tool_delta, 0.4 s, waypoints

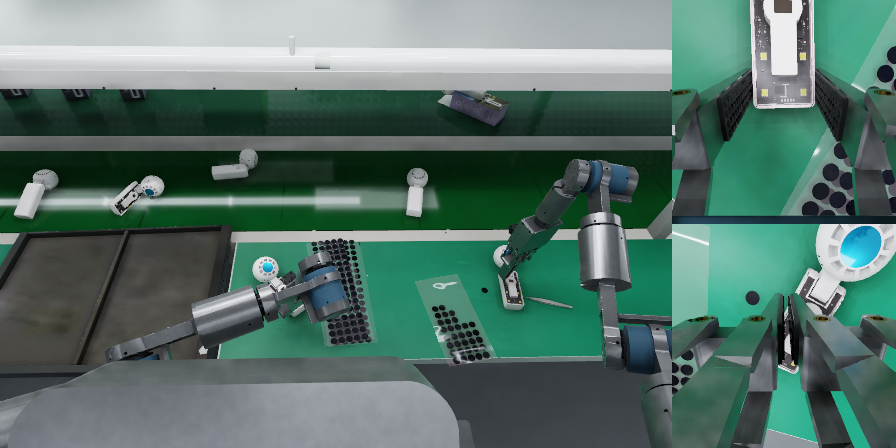R 441 874 616, -3 100 9, 92 -1 39, 3. L -81 921 544, -16 93 32, 76 -9 64, 45. Camera 940, 1 75 66, 100 -2 0

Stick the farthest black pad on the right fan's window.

R503491505501500495528 L500500500501499502488
